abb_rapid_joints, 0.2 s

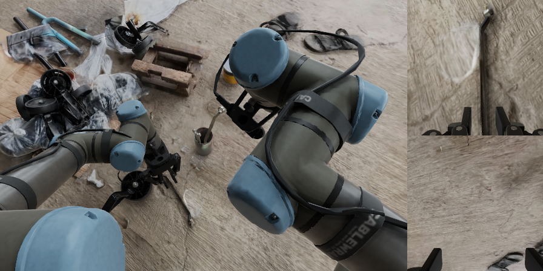R joints -40 -78 -99 -100 61 -77, 442 -183 370, 30 -36 -88, 77 64 0, 88. L joints -89 -105 -122 -65 76 151, 370 116 26, -39 -26 -88, -54 84 0, 30. Camera 108 7 895, 45 -1 -89, -2 -100 0
T_ROB_R: MoveAbsJ [-39.5,-78.2,-98.8,-99.8,61.2,-77.5], vmax, fine, tool0;
T_ROB_R: g_MoveTo 87.6;
T_ROB_L: MoveAbsJ [-89.1,-104.8,-122.4,-65.2,75.6,150.6], vmax, fine, tool0;
T_ROB_L: g_MoveTo 29.6;

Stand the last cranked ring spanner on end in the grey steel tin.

T_ROB_L: MoveAbsJ [-89.0,-105.2,-122.7,-64.6,75.5,150.6], vmax, fine, tool0;
